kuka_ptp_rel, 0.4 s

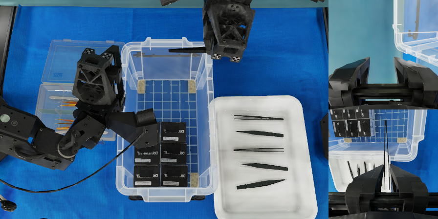R joints -24 5 -7 15 87 -23, 116 -76 255, -18 18 -97, 98 -1 -18, 8. L joints -15 1 28 71 78 -31, 95 94 234, 88 -28 -38, -39 3 -92, 40. Camera -163 -2 766, 30 2 -95, 2 -100 -1

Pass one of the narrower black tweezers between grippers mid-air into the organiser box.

R: PTP_REL {A1 -1.33, A2 6.80, A3 -9.61, A4 0.76, A5 3.33, A6 -0.36}
R: GRIP(0.0)
L: PTP_REL {A1 1.47, A2 4.16, A3 -2.79, A4 5.77, A5 0.97, A6 -0.40}
L: GRIP(41.6)
